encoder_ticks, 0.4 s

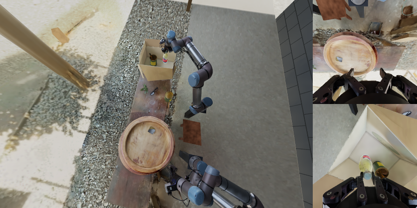R joints 41 -60 57 -103 -92 8, 596 -854 313, 14 -22 -97, 84 54 0, 31. L joints 72 -127 112 -103 -81 -15, 371 408 417, 49 0 -87, 1 100 0, 87. Camera 508 144 1384, 6 -28 -96, -98 -20 0
2511,1371,2702,881,1001,2142,31,2865,603,3327,880,1122,1878,87

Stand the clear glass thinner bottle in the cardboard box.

2469,1430,2803,722,1012,2101,0,2865,603,3327,880,1122,1878,87
